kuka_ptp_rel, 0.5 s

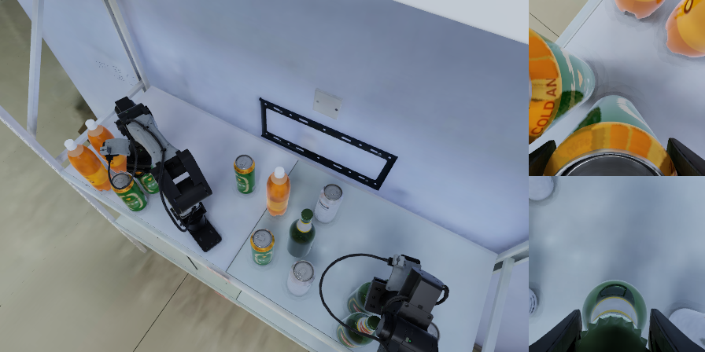R joints 22 60 67 -63 -6 -9, 233 -199 233, 47 30 -83, 54 -84 0, 43. L joints 88 67 56 -69 -19 -61, -48 523 144, -32 19 -93, 49 87 0, 66. Camera -83 -144 1029, 31 38 -87, 78 -63 0

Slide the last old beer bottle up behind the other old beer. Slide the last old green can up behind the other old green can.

R: PTP_REL {A1 0.22, A2 -0.44, A3 0.68, A4 2.15, A5 0.57, A6 0.48}
R: GRIP(67.6)
L: PTP_REL {A1 -0.15, A2 -0.16, A3 0.75, A4 0.62, A5 -0.84, A6 -0.26}
L: GRIP(92.0)
